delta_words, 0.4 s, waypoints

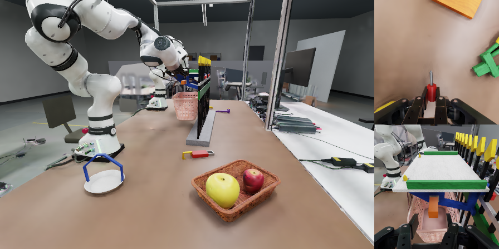R -39 64 1141, 20 46 86, 98 -5 -20, 52. L 71 404 1780, 0 100 0, 96 0 29, 16. Camera 454, 0 32 95, 100 0 0

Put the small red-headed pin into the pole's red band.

R right 0 L right 25 up 14 away 146 ccw 12 tipleft 3 close 16
